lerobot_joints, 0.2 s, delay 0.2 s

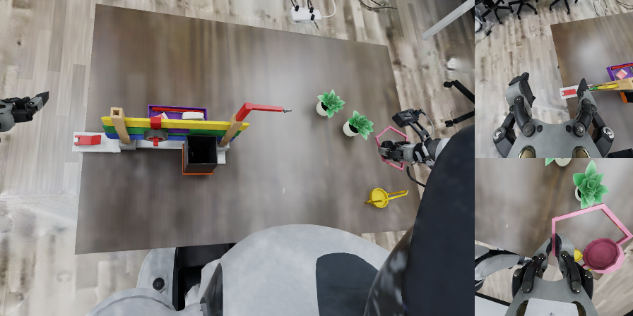R joints 71 -63 -128 -111 35 -30 -3, 339 -451 197, 32 20 -92, 29 -95 -11, 6. L joints 148 -20 -146 -108 11 -10 -24, 435 489 269, 81 -16 -56, -19 -98 0, 86. Camera 141 208 875, 24 -26 -94, -6 -96 26
{"right_j1.pos": 70.6, "right_j2.pos": -63.3, "right_j3.pos": -127.6, "right_j4.pos": -111.0, "right_j5.pos": 34.7, "right_j6.pos": -30.2, "right_j7.pos": -2.9, "right_grip.pos": 5, "left_j1.pos": 148.3, "left_j2.pos": -19.6, "left_j3.pos": -145.5, "left_j4.pos": -108.0, "left_j5.pos": 11.5, "left_j6.pos": -9.9, "left_j7.pos": -23.6, "left_grip.pos": 71}

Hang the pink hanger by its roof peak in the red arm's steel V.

{"right_j1.pos": 74.8, "right_j2.pos": -59.6, "right_j3.pos": -130.0, "right_j4.pos": -109.5, "right_j5.pos": 45.5, "right_j6.pos": -43.3, "right_j7.pos": 2.6, "right_grip.pos": 0, "left_j1.pos": 148.3, "left_j2.pos": -19.6, "left_j3.pos": -145.5, "left_j4.pos": -108.0, "left_j5.pos": 11.5, "left_j6.pos": -9.9, "left_j7.pos": -23.6, "left_grip.pos": 71}
